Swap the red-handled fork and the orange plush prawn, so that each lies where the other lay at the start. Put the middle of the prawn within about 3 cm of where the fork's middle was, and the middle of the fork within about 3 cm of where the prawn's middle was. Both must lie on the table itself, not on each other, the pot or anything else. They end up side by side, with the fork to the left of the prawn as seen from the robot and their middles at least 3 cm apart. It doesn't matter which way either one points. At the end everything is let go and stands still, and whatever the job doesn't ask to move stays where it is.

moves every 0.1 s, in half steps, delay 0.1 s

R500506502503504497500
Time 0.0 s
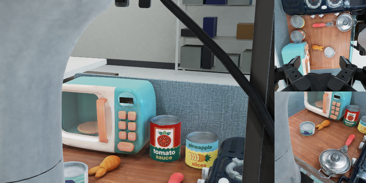C514 R499504410497600497459496409085e454416304

R498512502506510491500
R495528503506522493500
R490544500503534495500
R486560497501546496494
R484568498500552498494
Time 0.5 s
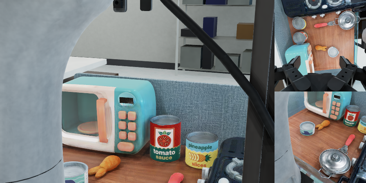C514 R499506412500600499450500413085e453416304

R483574502500556500490
R483578504500556502495
R484580507500558502489
R486580509497558503494
R485582511497558503488
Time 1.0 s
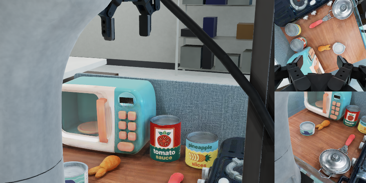C514 R496517413502600501424502435072e451416307

R485582511497558503494
R485582511497558503488
R485582511497558503494
R486582509497558503490
R484582509497558503500
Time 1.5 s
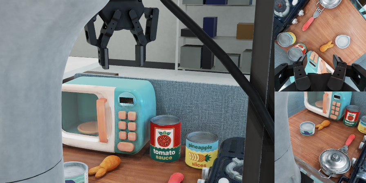C514 R494529415502600501406502465057e451413316

R484582509497558503494
R484582509497556505500
R484582509497556505500
R484582509497558505500
R484584509497558505500
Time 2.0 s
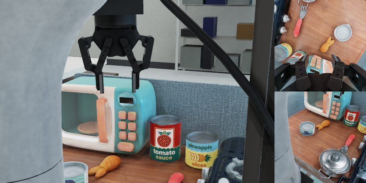C514 R491541417502600501400502498051e454410328

R482584508497558505500
R482582508499556506500
R482574506499550506500
R483564504499542506500
R485556503497536503500
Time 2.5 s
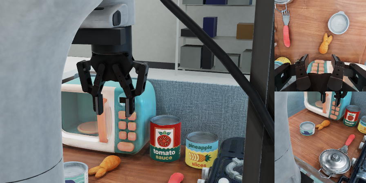C514 R489553419501600501405501531051e460409341

R489546504497530503500
R491540504497526503500
R493536505498522502500
R495534505498518502500
R493532505498518502500
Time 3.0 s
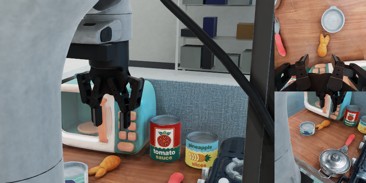C514 R488559419501600500412500547051e464409348

R492532507497516503500
R493528505497512503500
R493522505499508504500
R495518505
R495514505
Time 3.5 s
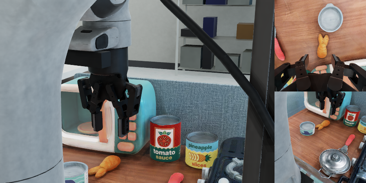C514 R487562419501600500415500553051e467409351

R495514505
R495512503
R495512503
R497510503
R498506502
